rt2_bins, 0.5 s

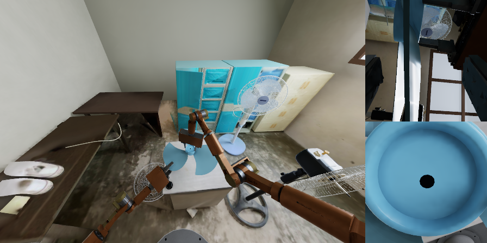R 641 -56 841, 1 0 -100, -37 -93 0, 66. L 519 65 825, 71 -70 8, 5 16 99, 40. Base. Camera 207 -1 1459, 76 0 -65, 0 -100 0

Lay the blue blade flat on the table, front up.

0 128 127 128 129 128 129 178 129 125 124 129 128 128 255 128 128 128
